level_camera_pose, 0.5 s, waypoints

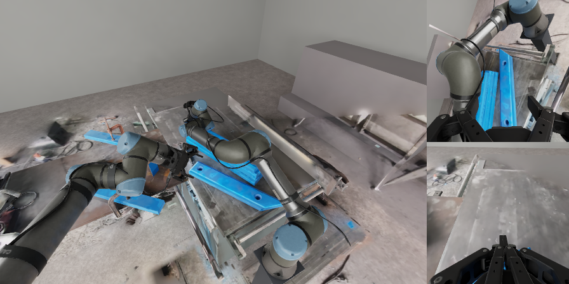R -186 856 1209, -36 76 54, 83 0 56, 0. L -67 620 549, 67 69 26, -40 64 -65, 88. Camera 993, 0 66 75, 100 0 0
R454714552464576554583500556000 L483655387567569526460564435088

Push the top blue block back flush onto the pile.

R455714549464576554583500556000 L483655387567569526460564435087
